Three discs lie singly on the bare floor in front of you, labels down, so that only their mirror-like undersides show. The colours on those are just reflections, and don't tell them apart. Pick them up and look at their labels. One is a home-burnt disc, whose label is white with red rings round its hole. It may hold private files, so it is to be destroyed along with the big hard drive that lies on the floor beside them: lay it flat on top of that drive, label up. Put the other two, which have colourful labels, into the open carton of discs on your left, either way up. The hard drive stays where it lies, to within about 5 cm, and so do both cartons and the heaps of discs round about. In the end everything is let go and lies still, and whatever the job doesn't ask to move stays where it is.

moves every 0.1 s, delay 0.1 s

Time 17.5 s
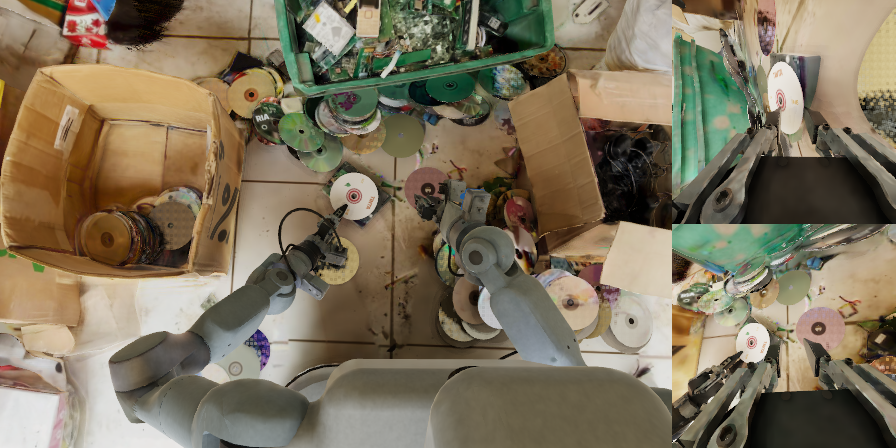C579 R551802323476581553596530499031e615736205 L507826324550548572474588460030e426719228

L487502483
L487499479
L489482481
L491467483
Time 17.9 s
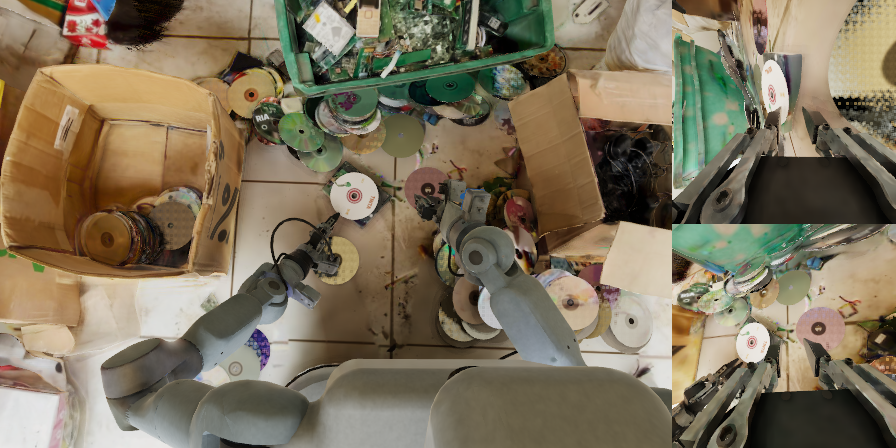C579 R551802323476581553596530499031e615736205 L501826318550549572473587460030e423716225

L496452489
L501445494
L505463498
L506486499
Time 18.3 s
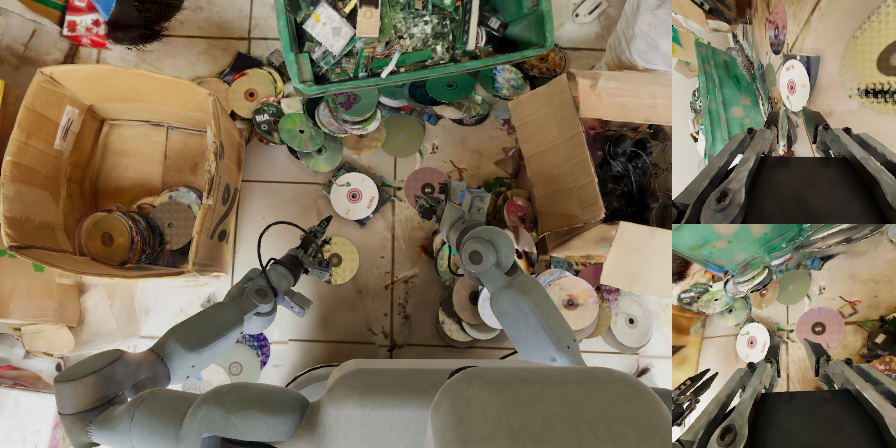C579 R551802323476581553596530499031e615736205 L498809314550549572473587460030e413705222

L502500498
hold
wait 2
R494502495 L497501496494493495500
R488504491500498499500 L495501493489487491500
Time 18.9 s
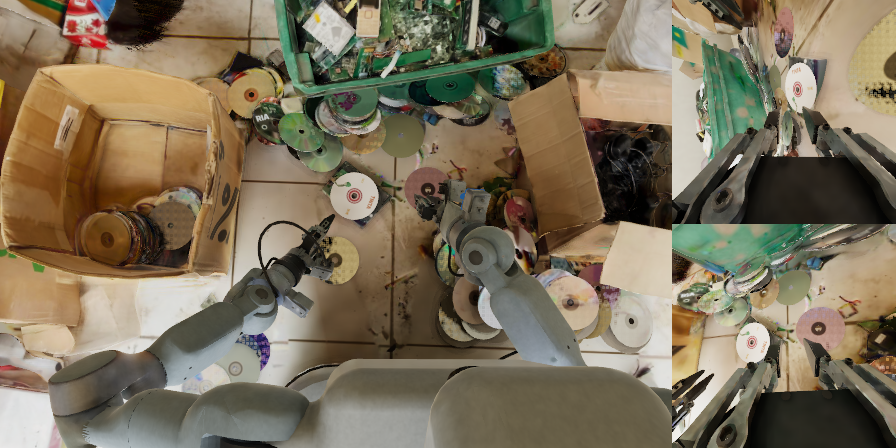C579 R551802323476581553596530499031e616736206 L499808314549549572475587457030e412703221

R479508482500496497500e510497505 L495500488484479485500
R474510477501495496500e513497508 L493500486480472480500
R471512474501494495500 L494500483479471478500
R471512474501494496500 L495500483480470478500
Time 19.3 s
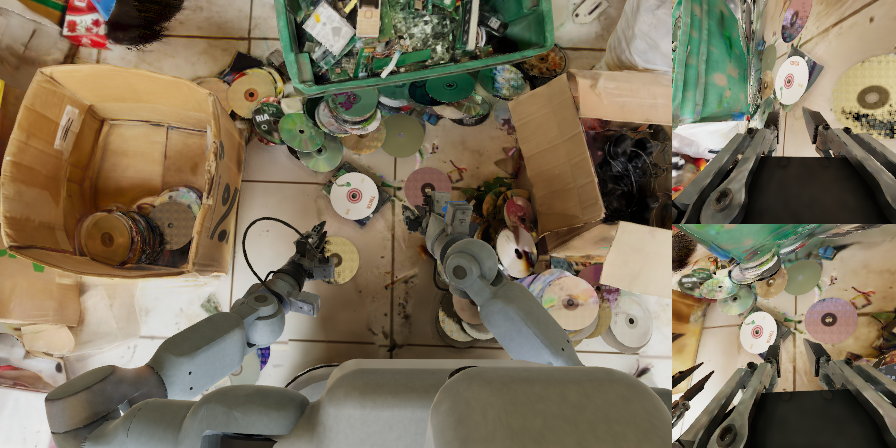C579 R543805317476581553597525504031e618735207 L494810309537558573514574434030e412703215

R470512474501494496500e501501506 L493500484481469479495
R471513473500495496500e501501510 L494499485483469479495
R471512475501494496495 L492500486485467479500
R472512476501495496495 L491502485485466479500
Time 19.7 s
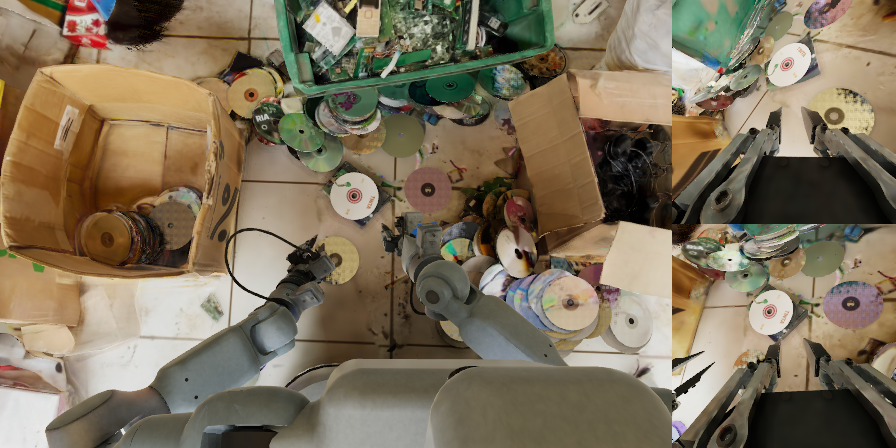C579 R532809307477582553597520512030e617736209 L490812301524569568565541436026e414705205

R474515476500495496500 L491504484487465480500
R475517477500496496500e492503509 L489504487490463482500e529516457
R480521481500497497500e494503512 L491508485491462482500e538520455
R481522485501496498500 L490511485492462483500
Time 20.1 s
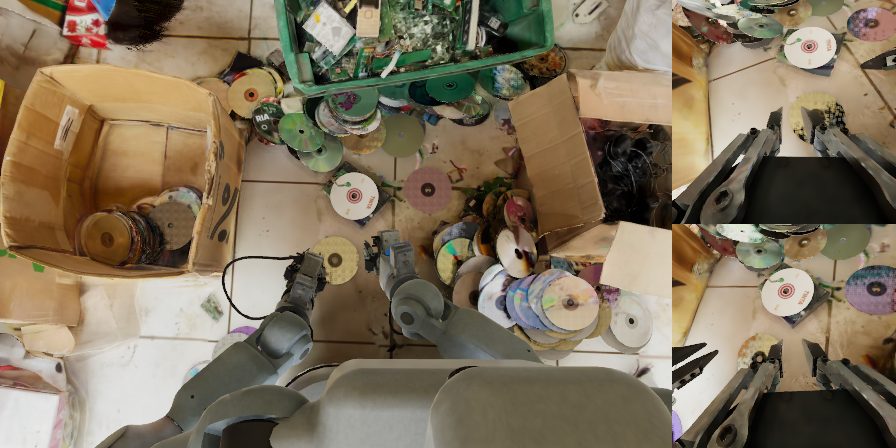C579 R521815298478582552597515517027e613737210 L487815294510577563597507476026e423711191

R487525490501497498500 L491523488493466486500
R490527492 L494534490493470488500
R495522496 L495533493496483494500
R498517498 L497526498499494499500
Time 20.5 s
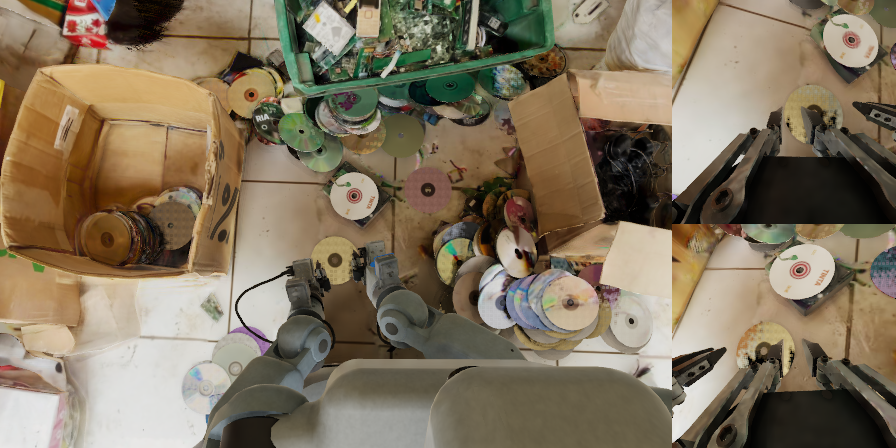C579 R516824294478582552597513521027e609738212 L486824288499582557597487521026e439719180

R499509500e499501508 L497514501
R499503500e501500507 L500505501
hold
hold
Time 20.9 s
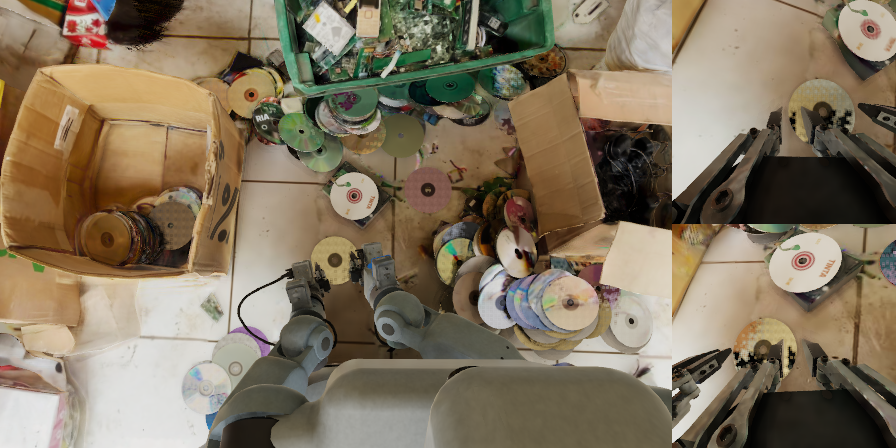C579 R515827294478582552597513521027e608738214 L485829288497583556596487524026e443721180

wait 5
R502506497 L500506500
R503512495 L501511500
R502513495 L502512499
R499511496 L502510500
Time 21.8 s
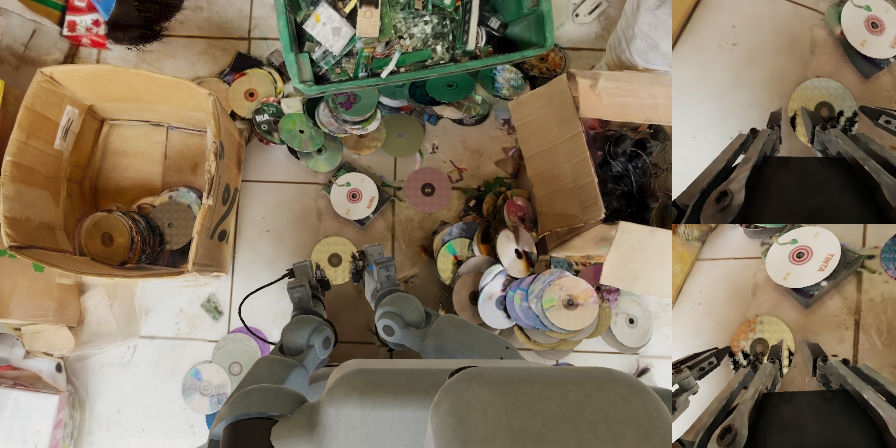C579 R516830293478582553597513520027e608738214 L485832289497582557596487524026e444722181

R497507498 L501507500
R497504499e499500508 L500505500
R498502500e501500510 L500504500
R499502501 L501503500
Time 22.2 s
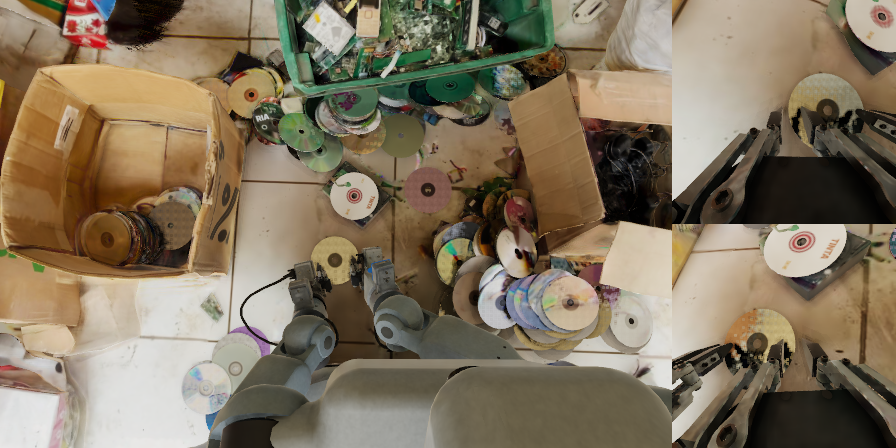C579 R516833292478582552597513520027e608739215 L486834289497582557596487524026e445723182

L500503499
L500503498
R501502499 L500503497
R501502499 L499502497
L499502497
L500502497
L500502497
L499502497
R499502499 L501502498
R499502499 L502502498
R499502498 L504502498
R498502498 L505502498
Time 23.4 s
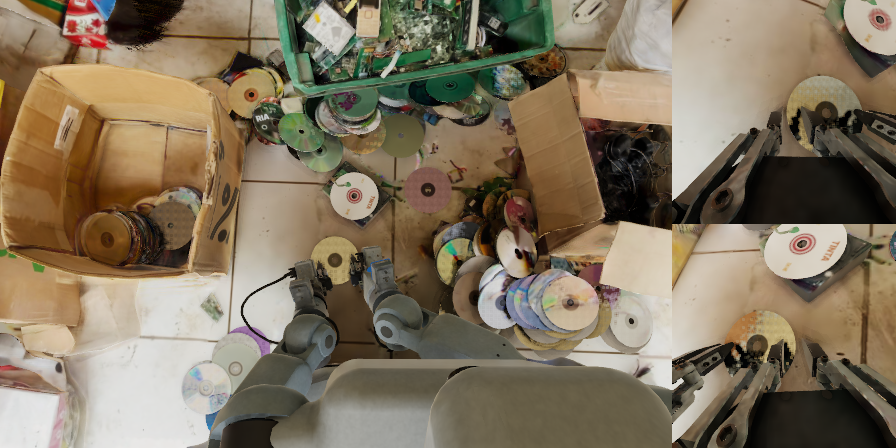C579 R515833293478582553597513521026e608739217 L486834290497582557596487524026e445723182

R497502498 L506502498
R497501497e500500508 L506502498
R497501496e502500508 L507501498499501499500
R496500497499499501500 L507501498
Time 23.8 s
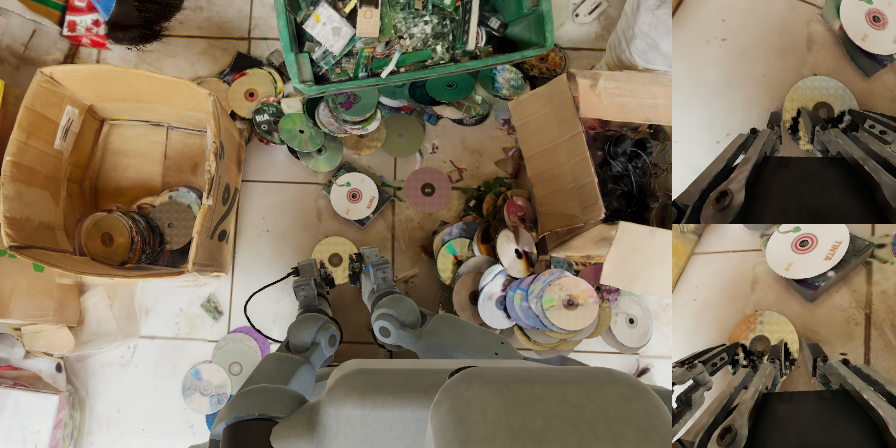C579 R514833293478582553597513520026e608739218 L488834290497582557596487524026e446724182

R494499497 L508500498499500498500
R493499497 L508500499500500497500
R493499496499500502500 L509500499
R491499496 L510500499
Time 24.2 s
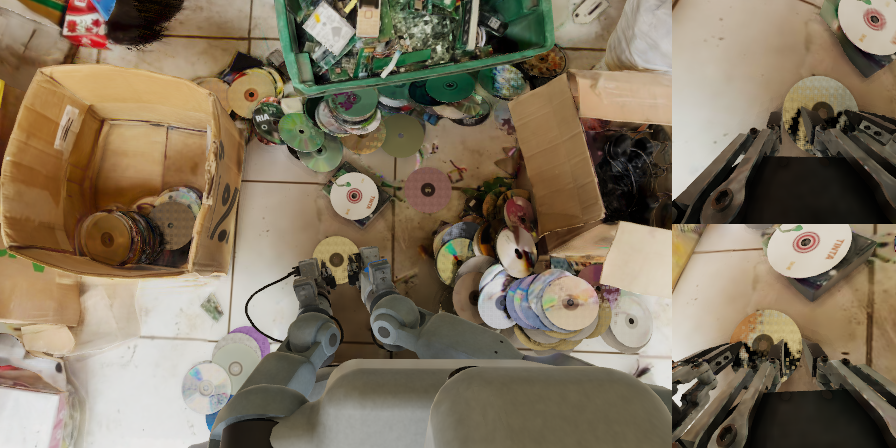C579 R514833293478582553597513520026e608739219 L489834290497582557596486525026e447724183

R491498496e501500505 L509499498
R492497495e502499506 L509498498
R492492495 L509493498
R492487495 L509488498
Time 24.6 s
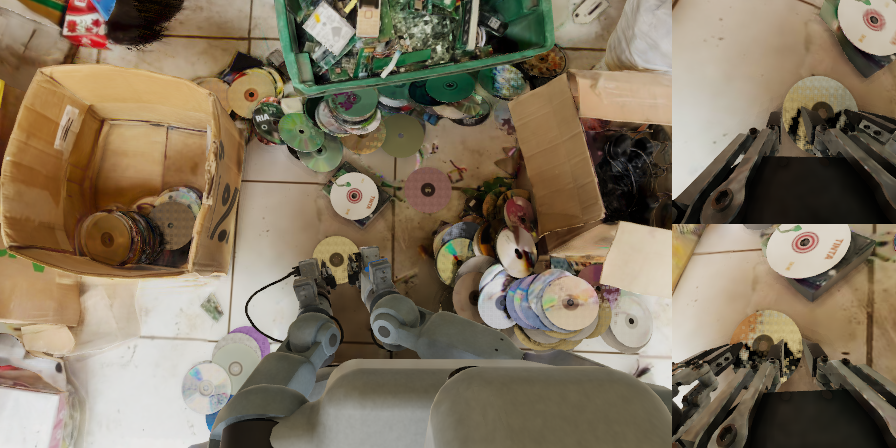C579 R514833293478582552597513519027e609738220 L489834290498582557596486525026e446724182

R489479497 L507480501
R488474497 L505474503
R489470497 L505470504
R489468497 L506467504
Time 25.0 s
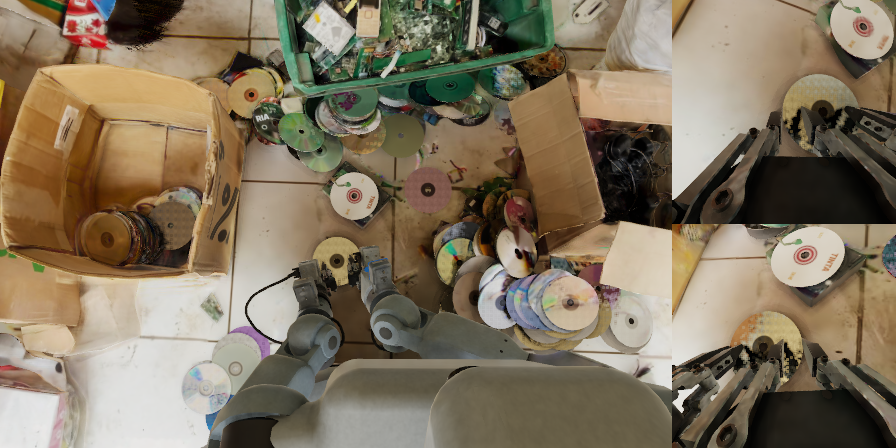C579 R514826292479583552597513520027e610738220 L489828288498583556596486525026e445722180

R490478498 L506477504
R490489498500499503500 L507488504
R491495496 L508494502
R491496496 L507495502
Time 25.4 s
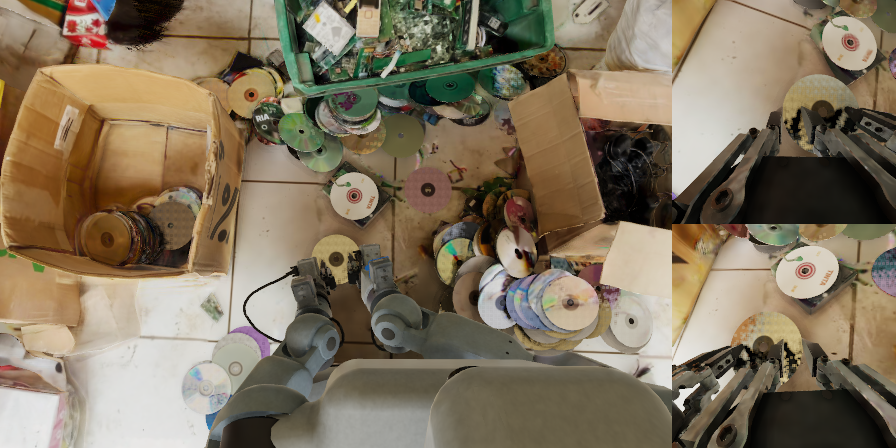C579 R514820292478582552597513520027e612738220 L489823289498583556596486525026e443720179

R491496496 L507495502
R491496497 L507495503
R491496497 L507495503
R491496497 L507495503
R492496501 L508495507
R493496505 L509495511
R495496516 L511495522
R497496523 L513495529
R499495534 L515494539
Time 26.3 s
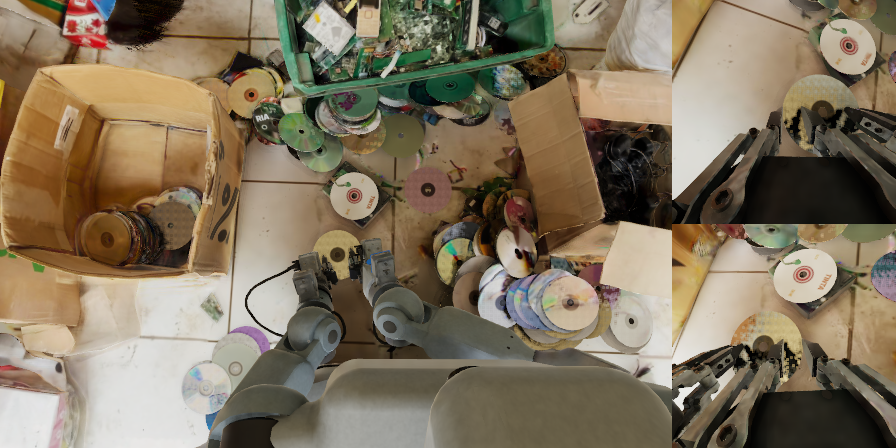C579 R515821297478583552597513520027e612738222 L490823293498583556596486525026e445723182

R500495540 L516495545
R501496543 L517495548
R501496543 L517496547
R500498536 L516498540
